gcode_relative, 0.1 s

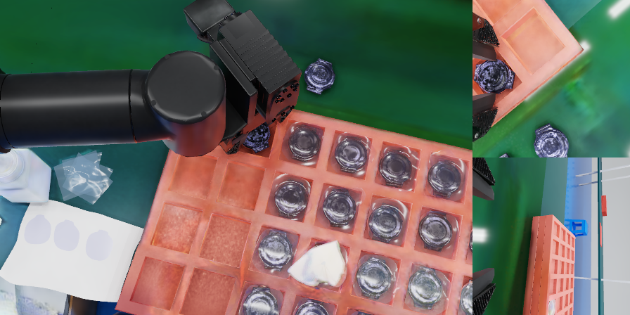R 477 -324 156, 92 28 -29, 28 -96 -3, 82. L 447 48 31, -2 -1 -100, 75 -66 0, 42. Camera 205 19 813, 24 6 -97, 23 -97 0

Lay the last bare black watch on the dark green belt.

T2 G91 G1 X1.2 Y-0.9 Z-0.4 A0.0 B0.0 C0.0 S41.9
